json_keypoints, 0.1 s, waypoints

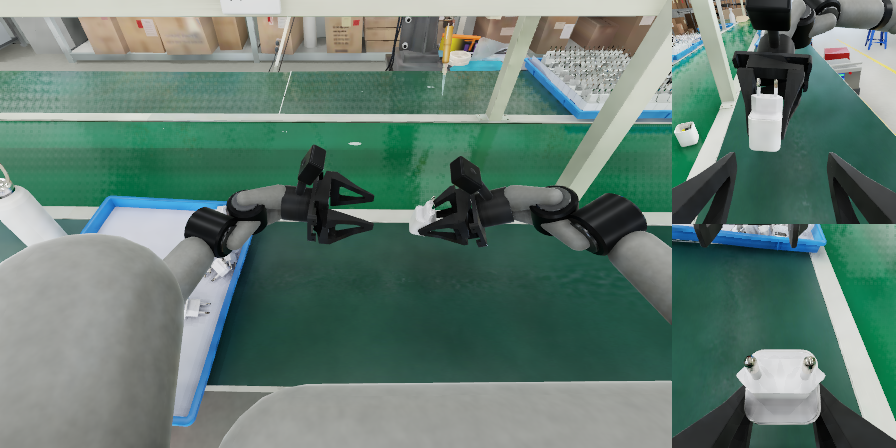R 466 -96 120, 19 85 -49, 98 -14 13, 35. L 453 10 162, -8 -99 -8, -99 9 -9, 58. Base. Camera 64 59 539, 69 0 -72, -1 -100 -1
{"right": {"points": [443.4, -198.5, 179.0, 439.1, -92.4, 116.7, 493.0, -100.3, 123.9]}, "left": {"points": [462.9, 129.2, 171.4, 414.2, 13.6, 158.4, 491.2, 6.4, 165.6]}, "base": [0.0, 0.0, 0.000]}

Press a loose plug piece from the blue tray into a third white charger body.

{"right": {"points": [428.2, -243.7, 174.0, 454.8, -142.7, 114.0, 473.9, -148.4, 116.2]}, "left": {"points": [466.7, 146.0, 198.1, 412.3, 36.2, 167.5, 490.0, 24.6, 172.4]}}
